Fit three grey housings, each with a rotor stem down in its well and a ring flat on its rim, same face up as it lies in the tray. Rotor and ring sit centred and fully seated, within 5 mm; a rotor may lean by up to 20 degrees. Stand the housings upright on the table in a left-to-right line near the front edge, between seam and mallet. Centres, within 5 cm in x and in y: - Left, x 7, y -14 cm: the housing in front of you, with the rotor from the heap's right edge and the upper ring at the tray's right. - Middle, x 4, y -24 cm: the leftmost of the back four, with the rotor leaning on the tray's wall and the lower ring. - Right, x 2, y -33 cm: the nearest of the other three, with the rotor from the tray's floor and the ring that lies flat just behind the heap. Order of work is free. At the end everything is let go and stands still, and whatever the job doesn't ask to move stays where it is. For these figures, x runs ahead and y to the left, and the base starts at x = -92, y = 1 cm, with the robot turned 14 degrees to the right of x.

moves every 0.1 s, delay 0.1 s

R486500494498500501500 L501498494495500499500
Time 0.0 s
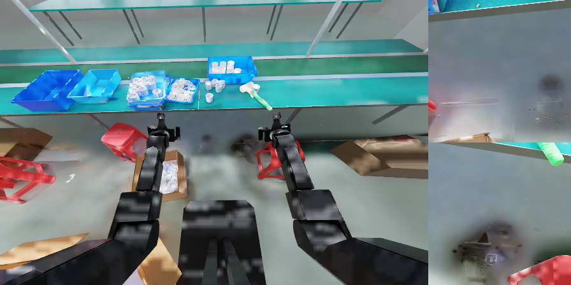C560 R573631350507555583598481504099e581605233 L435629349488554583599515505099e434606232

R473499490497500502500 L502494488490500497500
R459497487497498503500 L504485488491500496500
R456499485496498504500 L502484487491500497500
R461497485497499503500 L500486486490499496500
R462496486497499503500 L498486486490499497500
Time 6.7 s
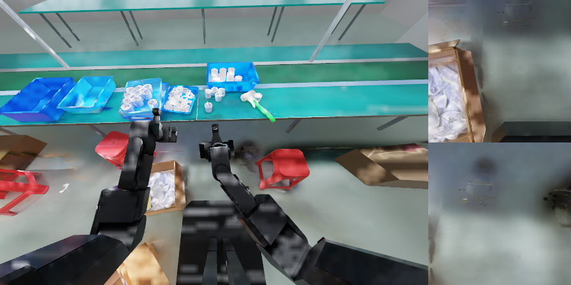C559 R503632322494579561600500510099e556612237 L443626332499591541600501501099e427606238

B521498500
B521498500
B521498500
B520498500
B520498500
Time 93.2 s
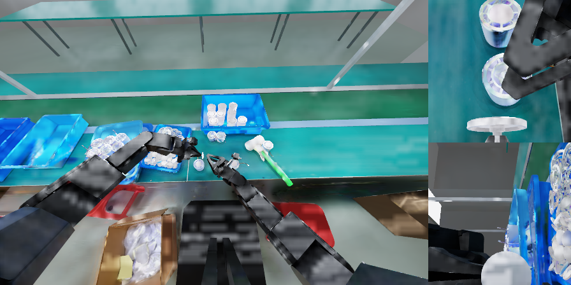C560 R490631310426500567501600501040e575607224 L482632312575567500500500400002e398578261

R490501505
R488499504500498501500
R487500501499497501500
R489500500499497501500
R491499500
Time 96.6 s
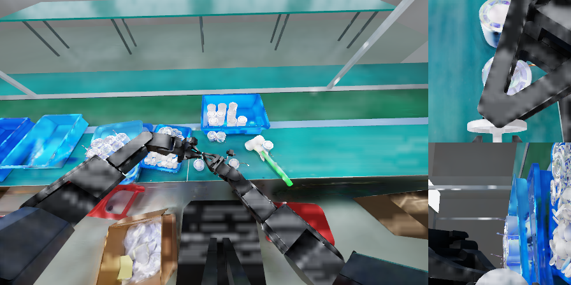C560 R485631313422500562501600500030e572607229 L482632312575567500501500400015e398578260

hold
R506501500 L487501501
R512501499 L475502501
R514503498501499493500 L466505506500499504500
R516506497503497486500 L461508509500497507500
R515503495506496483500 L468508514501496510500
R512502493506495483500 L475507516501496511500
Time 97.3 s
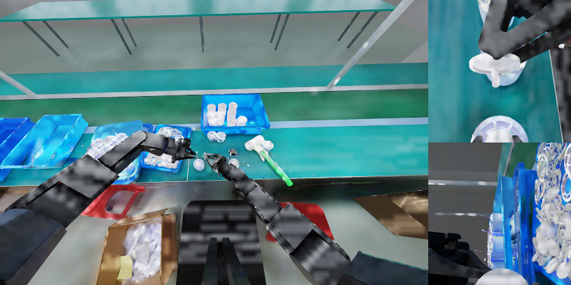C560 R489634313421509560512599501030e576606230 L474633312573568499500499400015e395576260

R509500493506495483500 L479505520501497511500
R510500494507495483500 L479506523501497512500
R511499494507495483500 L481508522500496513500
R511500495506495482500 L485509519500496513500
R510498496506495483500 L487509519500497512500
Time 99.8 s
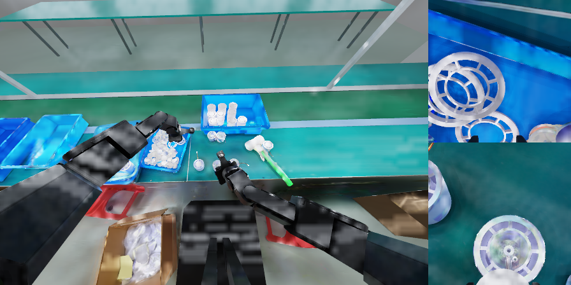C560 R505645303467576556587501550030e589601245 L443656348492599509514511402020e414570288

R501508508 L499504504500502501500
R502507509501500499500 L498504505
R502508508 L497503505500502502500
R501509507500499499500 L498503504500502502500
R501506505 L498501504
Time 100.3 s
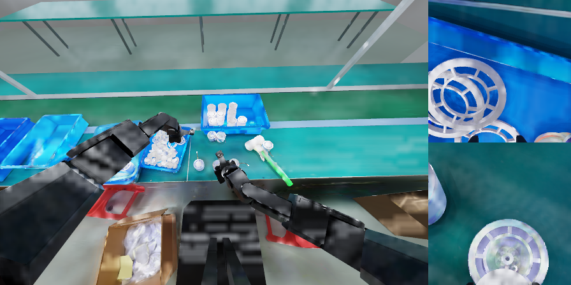C560 R504649305466576555586501551030e588601246 L443659348492599509511510401020e416570289

R503503505 L498499504
R502501503 L499498504
R502501502 L499498505
R502502502 L499498504
R502501503 L500498503
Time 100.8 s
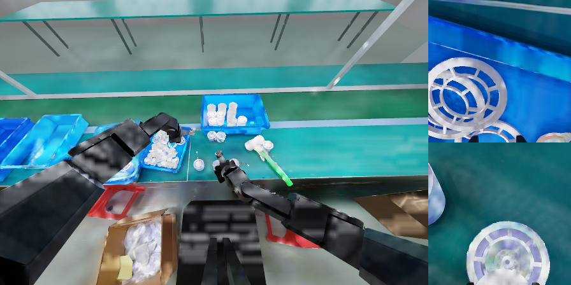C560 R504650305466577555585500552030e588601247 L443659349492599509511510401020e417569290

R502501502
R501500502
hold
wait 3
R498505504 L500507501500502500500
R497509508500499500500 L500513501500504500500
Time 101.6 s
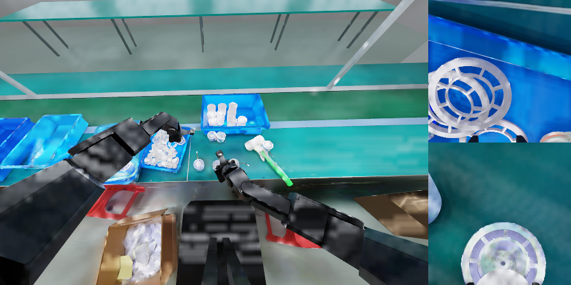C560 R505650306467577555586500551030e588601247 L443659349491599509510510401020e417569291

R497511509 L499515500499503501500
R500511508500499499500 L498514499499503501500
R500508503 L497509500
R501506503 L497508499
R499505503 L497508500499501500500
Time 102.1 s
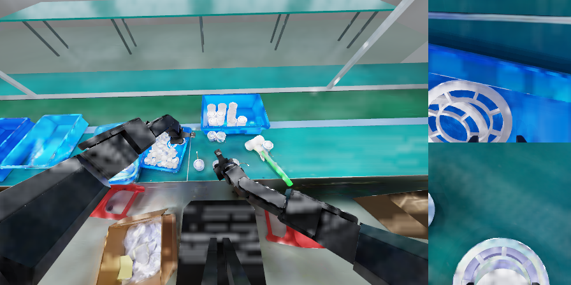C560 R503654309466577554585500553030e586601250 L443665350492599510504510401020e422569294

R498505503 L499507500
R499504502 L498506501500501501500
R500504502500499500500 L498507500
R500503502 L498507498499501500500
R501502502 L499506499
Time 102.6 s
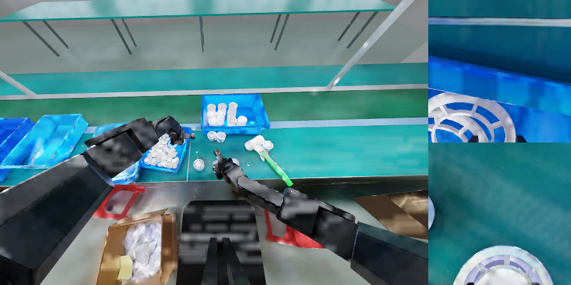C560 R502656310465576554584500554030e585601250 L443668350492599510501510401020e425568296

L499503500
L499502500
L498501500
L498501500
hold
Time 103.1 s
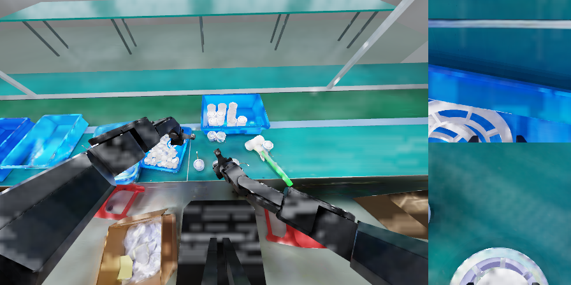C560 R503656311465577554584500554030e585601251 L443669350492599509501509400020e427568296

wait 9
R500501498
R499501495
R499502495
R498501494
R499500496
R499500497
R499500497
R499500497
R499500496
R499501496
R499502496
R499502497
hold
hold
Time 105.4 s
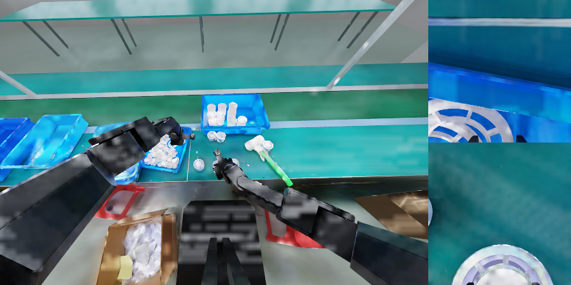C560 R502656310465577554584500554030e585601250 L442669350492599509501509400020e427568296

hold
hold
hold
hold
R501500502
R502500503
R503499504
R503499505
R504499505
R504499505
R504499505
R504499505
R504499505
R503499504
R502500503
R502500502
R502500502
R502500502
R502500502
R502500502
R502500501
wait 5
R500499501
hold
R501499501
hold
hold
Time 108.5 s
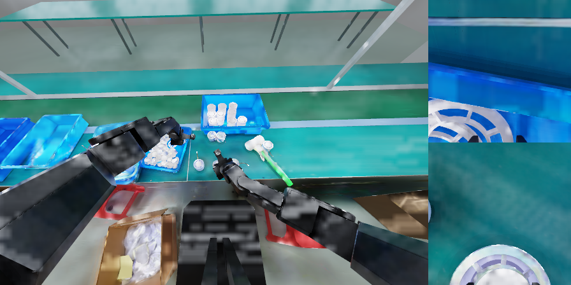C560 R503656310465577554584500554030e585601250 L442669350492599509501509400020e427568296

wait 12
R498501498
R497502497
R496502496
R496503495
R496503495
R496503495
R496503495
R496502495
R496502495
R496502496
R496501498
R497501498
R499501498
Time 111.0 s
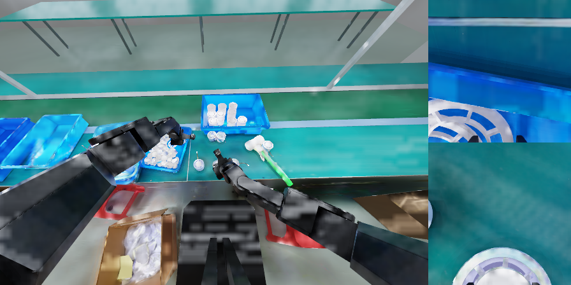C560 R502656311465576554584500554030e585601250 L442669350492599509501509400020e427568296

R500502498
R500501499
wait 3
R501501499
R503500499
R503500499
R503500499
R503500500
R503500500
R503501500
R503501500
R503501499
R503501500
hold
hold
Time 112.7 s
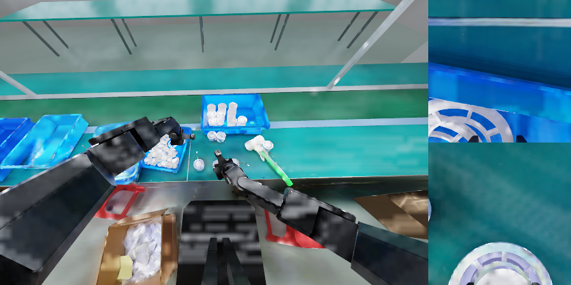C560 R503657310465577554584500554029e585601250 L442669350492599509501509400020e427568296

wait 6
R498498502
R497497503
R496497504
R495496504
R497496504
R497497503
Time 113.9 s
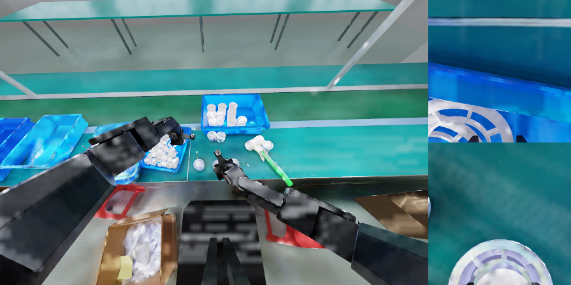C560 R503657310466577554584500554029e585601250 L442669350492599509501509400020e427568296

R497497503
R496497503
R496497503
R497498502
R497498502
R497498502
R497498502
R498499502
R500499502
hold
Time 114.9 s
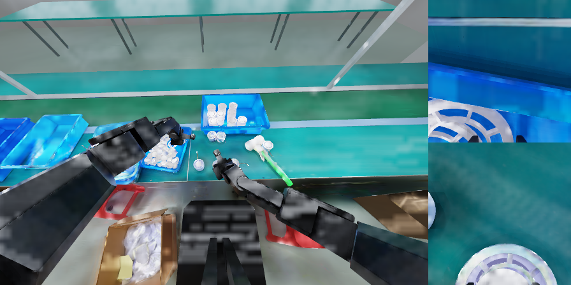C560 R502656310465577554584501554029e585601250 L442669350492599509501509400020e427568296

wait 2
R502502499
R503504498
R504505497
R505506496
R505506496
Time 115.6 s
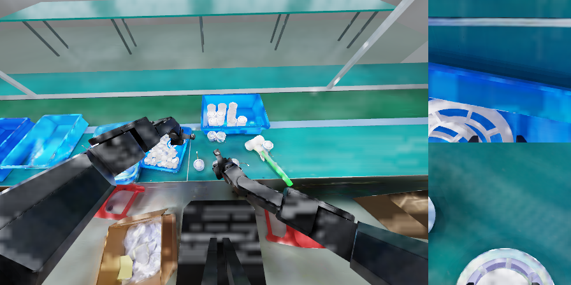C560 R502656310465576554584500554029e585601251 L442669350492599509501509400020e427568296

R504506496
R504506496
R504506496
R504504498
R504503499
R503503499
R503503499
R503503499
R502503499
R501502499
hold
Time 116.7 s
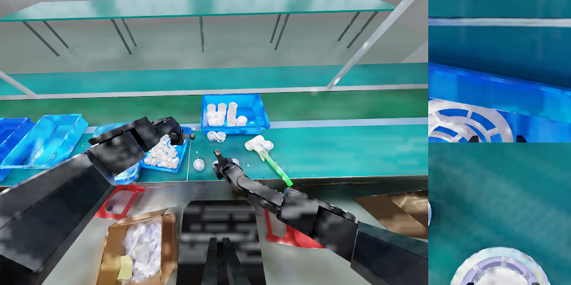C560 R503656311465576555584500554029e585601251 L442669350492599509501509400020e427568296

hold
hold
R499500498
R498500498
R497500498
R497499499
R497499499
R497499500
R497499499
R497499500
R498499500
R498499500
R498499500
R498499500
R498499500
R498499500
R498499500
R498499500
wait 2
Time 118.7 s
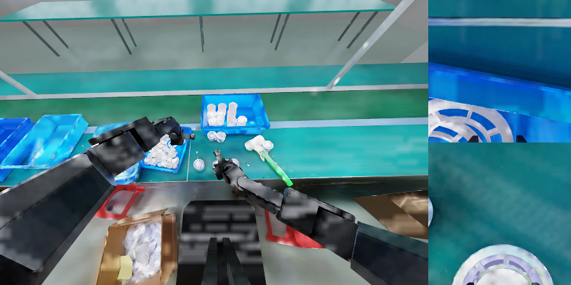C560 R502656310465576554584500554029e585601250 L442669350492599509501509400020e427568296

hold
hold
R500500500
R500500500500500500514 L500500500500501500489
R500500501500500500512 L500501500500501500489
R501500500500500500507 L500500500500501501495
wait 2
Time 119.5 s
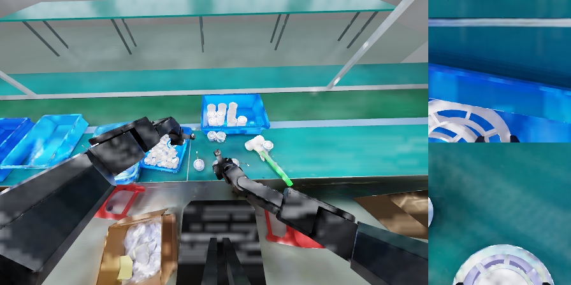C560 R502656310465576554584500554040e585601250 L442669350492599509500509400013e427568296

hold
R505493495 L499492500500500500506
R508485489 L497483501
R511481487 L501471502
R514484489 L492463502
R513487491 L494462502
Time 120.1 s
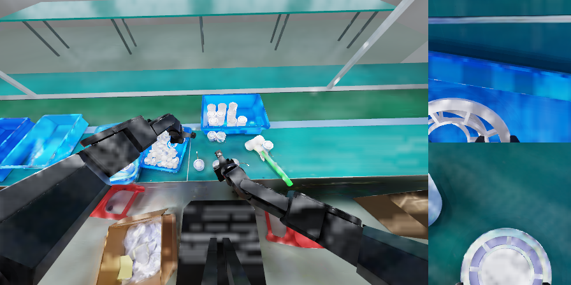C560 R505652307465577554584501554040e588600248 L443662350490599508499508400013e422567295

R518486492501502500500 L503465494502495497500
R525486492501503500500 L510467488502491497500
R520492494 L507483487501495497500
R524491499500503500500 L506494483500491496500
R527488500500504500500 L506492481500483498500
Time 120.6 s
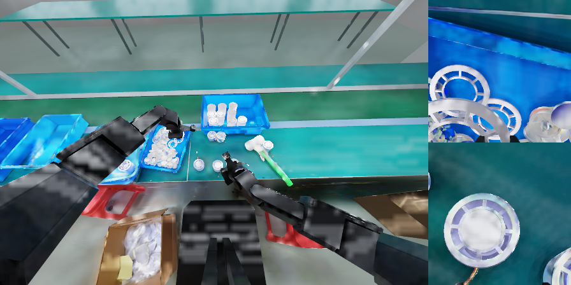C560 R512647303467577555586500552040e596598244 L446647348491599509509510401013e412569287

R534487497501505500505 L512493472500482496500
R537491496500505500505 L516495469500482495500
R534491496500505500506 L514493471501482496500
R534488498500505500500 L515491472501482496500
R534488498500505501500 L516491471501482496500
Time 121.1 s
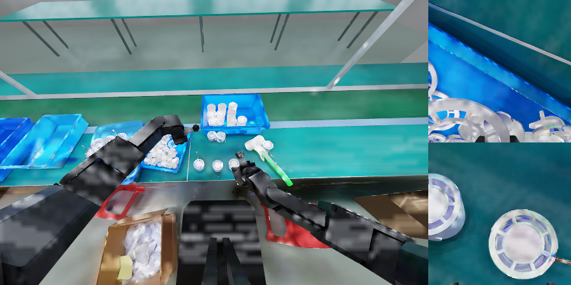C560 R525643302471577557589500545045e605594239 L453644337492599506540509409013e410579275

R535488498501505500500e522486482 L519491471500482495500
R535489497500505500500e521485482 L521492470500482495500e498511479
R533489497500505500500 L525491472501482495500e499509483
R534488498501504500506 L521491470500485497500
R534488498501504500506 L520494467499484497500
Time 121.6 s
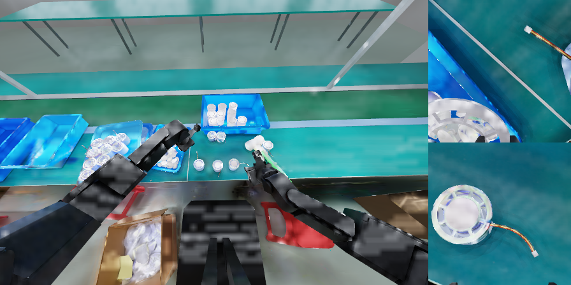C560 R541639300476577559593500538046e615587232 L461640326495600505571507430013e410586264

R535489496500505499505 L520495467500484497500
R534488497500505500500 L520493467500486498500
R533488498500504500500 L512491471500484498500e490487512
R535488498501504499500 L513493468499485499500e494488515
R534488498501505500500 L513491478501485499500
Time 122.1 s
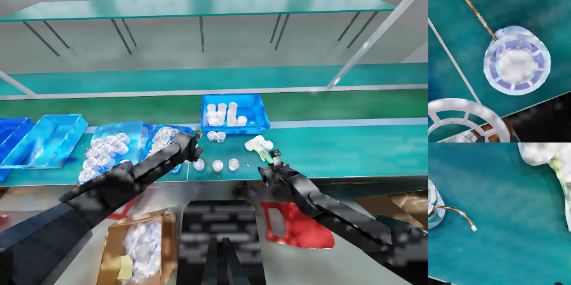C560 R558635299481577561596501530053e625577226 L472638309499600502593502462013e410586264

R533488497500505500500 L514495479501485498500
R533488498500504499506 L514509483500491498500
R530488499501503499506 L518518486
R522491499501502499500e509485491 L512517491e507500508
R515493499500502500500e506490492 L502521492497501500500e501494511
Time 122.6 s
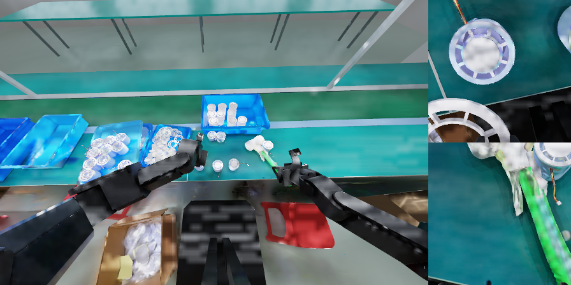C560 R572631297486577562597500522057e633567222 L480638303502600505598499479013e413586267

R512494500 L496517501499504502500
R510494500500501500500 L492512509
R511494500 L493513504499500502500
R507495500 L495512502e499493509
R507495500500501500500 L495511501499500501500e498492511
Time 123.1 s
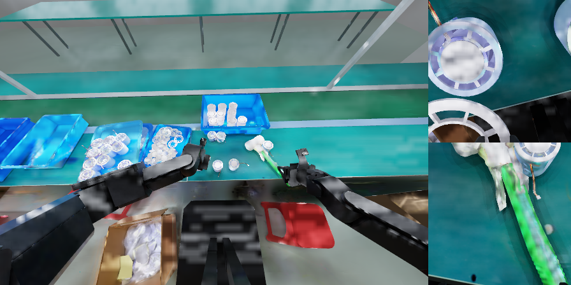C560 R577629297487577562598500520058e635563220 L481645302503600503597498475013e414585270

R508495500 L494508504501502502500
R507495500 L494509504500501501500
R508496500501501500500 L495510500
R505496501 L494507500
R503498500 L495504498e498496504
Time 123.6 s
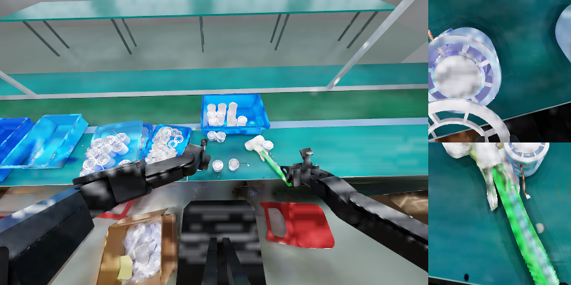C560 R580629297488577563598501518058e636561219 L481648304502600504596499472013e415584273

R502497501 L495503498e498496504
R502497501 L495501500
R502497501 L496501501
R502497501 L496501500
R501498501 L496501500
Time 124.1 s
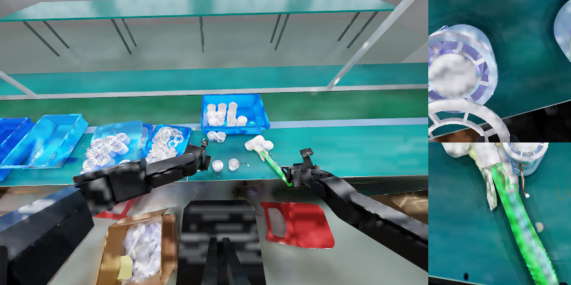C560 R580628297488577563598501518058e636561219 L482649303503600503596498472013e415583274

L496501500
L496501500
L496501500
L498501500
L499500500
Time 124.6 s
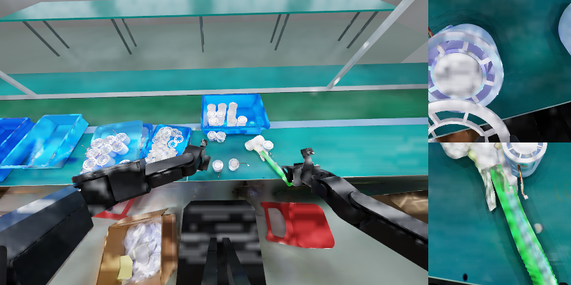C560 R580628297488577563598501518058e636561219 L481649303502600503596499473013e414583274

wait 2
L501506505499502501500
L501511509499503501500
L501510510
L503508508500501500500
L509506508500502499500
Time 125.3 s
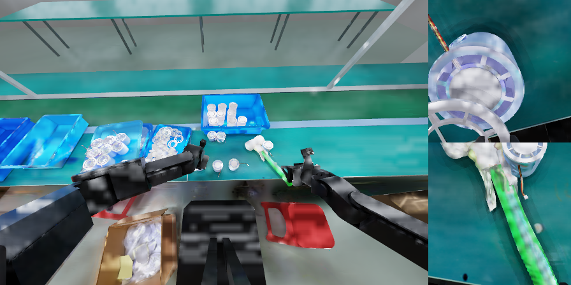C560 R580628297488577563598501518058e636561219 L478653306500600502596501471013e414583274

L509506508499502499500
L511505508
L509504508500502499500e508498510
L509503507e508497510
L508502507
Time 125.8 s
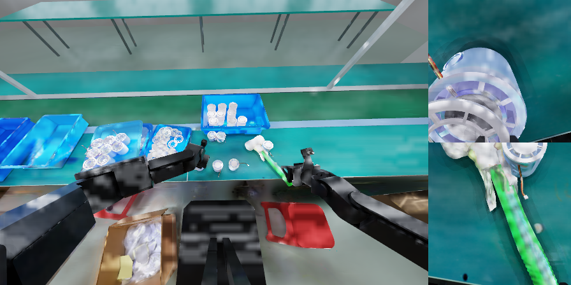C560 R580628297488577563598501518058e636561219 L479656308501600501595500468013e416582276

L509503503
L510503501
L510502501500502499500
L510500500
L509499500
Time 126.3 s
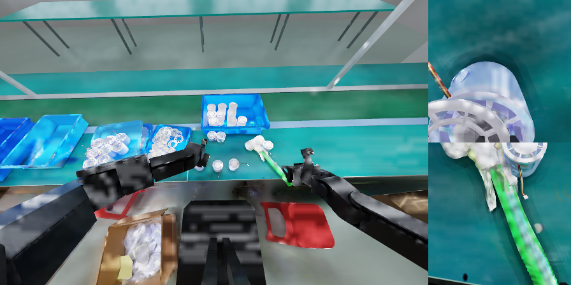C560 R580628297488577563598501518058e636561219 L479657310500600502595500468013e417582277

L510499500
L510499500
L508499500
L503500500
hold
